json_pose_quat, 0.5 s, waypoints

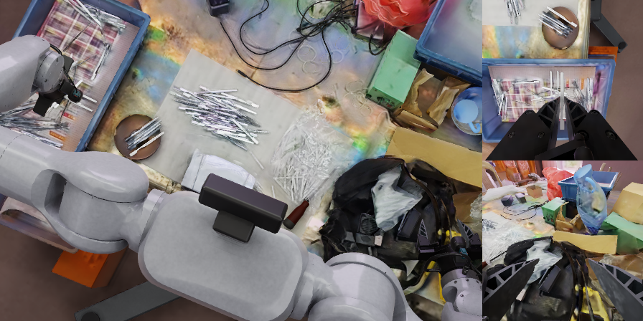R 249 -409 173, 73 30 -61, 39 -92 1, 78. L 194 509 182, 1 4 -100, -100 5 -1, 6. Camera -4 -25 1641, 14 6 -99, 38 -92 0
{"right": {"position": [0.249, -0.409, 0.173], "rotation": [0.083, -0.879, -0.180, -0.435], "gripper": 0.078}, "left": {"position": [0.194, 0.509, 0.182], "rotation": [0.018, -0.688, 0.725, 0.013], "gripper": 0.006}}

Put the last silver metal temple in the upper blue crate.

{"left": {"position": [0.196, 0.531, 0.082], "rotation": [0.015, -0.687, 0.727, 0.015], "gripper": 0.002}}
